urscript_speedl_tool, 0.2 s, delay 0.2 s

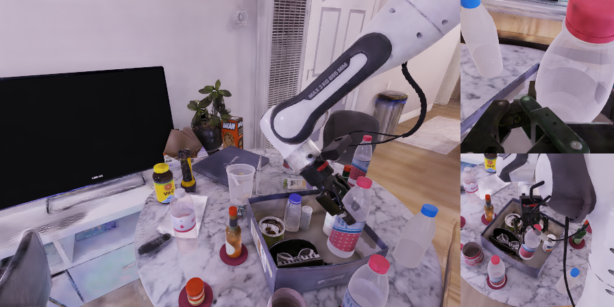R 308 403 433, 60 61 -52, -61 -7 -79, 66. Camera 600, -1 46 89, 100 2 0

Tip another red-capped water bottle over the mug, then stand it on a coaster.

speedl(in_tool([0.019, 0.130, -0.102, -0.14, -0.35, -0.57]), a=5)
rq_move(180)
